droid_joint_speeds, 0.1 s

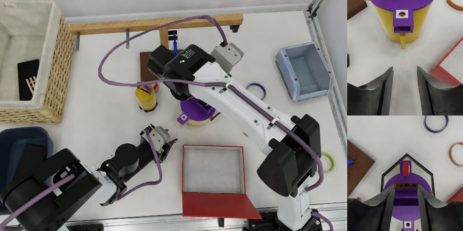R joints 40 122 113 -84 45 95, 368 -115 162, 44 -56 -70, -79 -62 0, 32. L joints -48 112 23 76 3 1, 271 2 46, 62 -75 -24, -77 -64 0, 34. Camera 68 -4 811, 33 -1 -94, -7 -100 -1

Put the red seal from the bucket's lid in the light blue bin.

[0.00, 0.00, 0.00, 0.00, 0.00, 0.00, 0.61, -0.01, 0.00, 0.02, -0.02, -0.01, -0.01, 0.58]
